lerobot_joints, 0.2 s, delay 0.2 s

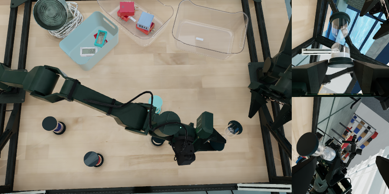R joints 70 13 20 -24 16 -122, -189 -333 217, -75 60 -29, -56 -32 77, 79. L joints -20 146 118 16 -4 67, -246 -212 183, -29 -94 -19, 31 -28 91, 46. Camera -308 -4 909, 27 -2 -96, -4 -100 1
{"right_j1.pos": 70.0, "right_j2.pos": 13.5, "right_j3.pos": 19.6, "right_j4.pos": -23.7, "right_j5.pos": 16.2, "right_j6.pos": -121.6, "right_grip.pos": 99, "left_j1.pos": -19.8, "left_j2.pos": 145.7, "left_j3.pos": 118.4, "left_j4.pos": 16.2, "left_j5.pos": -4.2, "left_j6.pos": 66.8, "left_grip.pos": 57}

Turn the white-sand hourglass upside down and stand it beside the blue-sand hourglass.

{"right_j1.pos": 70.3, "right_j2.pos": 13.4, "right_j3.pos": 19.6, "right_j4.pos": -23.7, "right_j5.pos": 16.5, "right_j6.pos": -121.5, "right_grip.pos": 100, "left_j1.pos": -19.4, "left_j2.pos": 142.8, "left_j3.pos": 116.9, "left_j4.pos": 6.2, "left_j5.pos": -3.7, "left_j6.pos": 50.2, "left_grip.pos": 0}
